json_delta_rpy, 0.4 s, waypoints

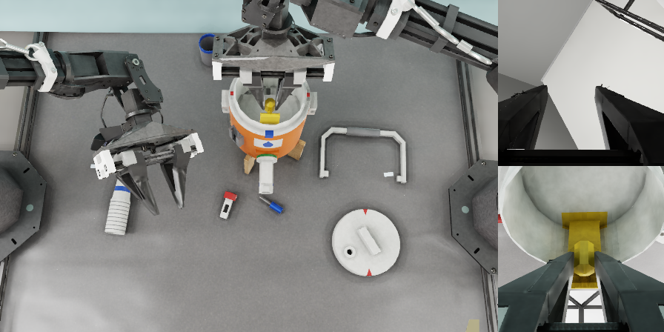R 121 -35 232, -28 0 -96, 1 -100 0, 13. L -23 112 180, -92 -33 -21, 39 -76 -52, 34. Camera -145 -12 810, 28 1 -96, 2 -100 0

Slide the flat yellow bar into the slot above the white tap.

{"right": {"position": {"x": 1.4, "y": -0.8, "z": -16.7}, "rotation": {"roll": 0.6, "pitch": -0.3, "yaw": -0.3}, "grip": 0.00}, "left": {"position": {"x": -0.1, "y": -0.1, "z": -0.2}, "rotation": {"roll": 0.1, "pitch": 0.0, "yaw": 0.0}, "grip": 0.51}}
